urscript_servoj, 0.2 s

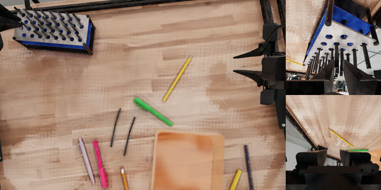R joints -52 34 17 -26 -27 -48, 124 -268 117, 24 75 -61, -94 3 -34, 30. L joints 83 92 60 -41 37 -124, 296 283 129, 10 -63 -77, 97 24 -7, 11. Camera 5 -8 699, 11 -1 -99, -11 -99 0
servoj([-0.9042, 0.5927, 0.2938, -0.4456, -0.4736, -0.8365]) # right
rq_move(160) # right
servoj([1.4506, 1.6005, 1.0458, -0.7154, 0.6410, -2.1686]) # left
rq_move(219) # left

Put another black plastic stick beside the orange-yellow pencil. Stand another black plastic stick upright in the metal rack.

servoj([1.4045, 1.5527, 1.1206, -0.8416, 0.5960, -2.1518]) # left
rq_move(196) # left
